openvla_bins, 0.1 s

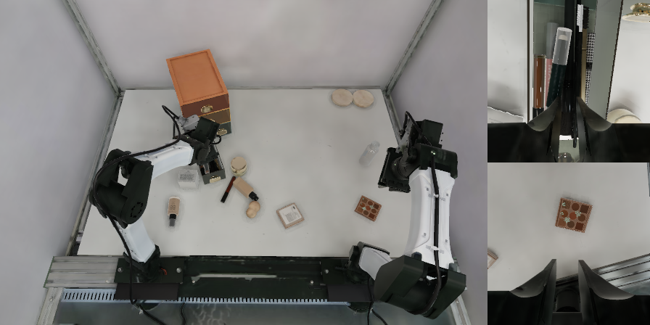R 399 60 824, 15 12 98, 94 28 -18, 23. L -127 -23 1044, -8 -11 99, 90 -44 2, 15. Camera 940, -1 -51 -86

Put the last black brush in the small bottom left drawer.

128 128 128 128 128 128 69 117 126 113 132 129 132 44
